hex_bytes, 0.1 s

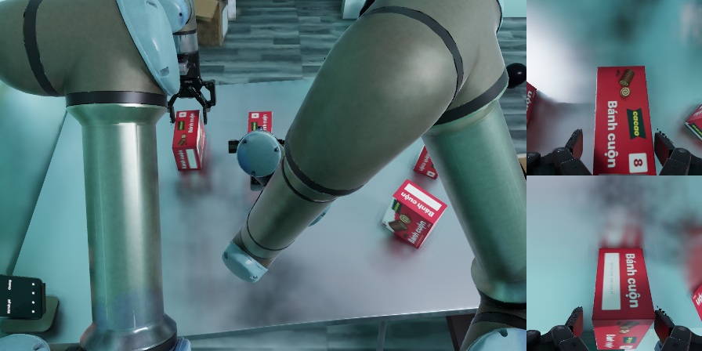R -10 766 677, -1 71 70, -100 0 -1, 76. L -191 766 755, 1 90 -43, -100 0 -1, 77. Camera 859, 0 80 60, 100 1 0

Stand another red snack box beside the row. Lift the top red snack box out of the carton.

81578E76F83087F79822B81983A79F7D079579822D
